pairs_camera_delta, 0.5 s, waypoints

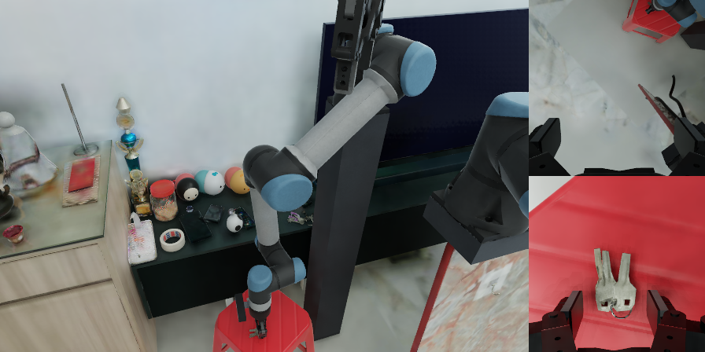R -16 545 1268, 0 81 59, -19 -58 79, 48. L 109 -124 434, 0 81 58, 42 -53 74, 85. Camera 1212, 0 -81 -59

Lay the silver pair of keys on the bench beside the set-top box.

R: position x=+0 y=+4 z=+3 rotation rx=+0.1 ry=+0.0 rz=-0.1 | L: position x=+0 y=+0 z=+0
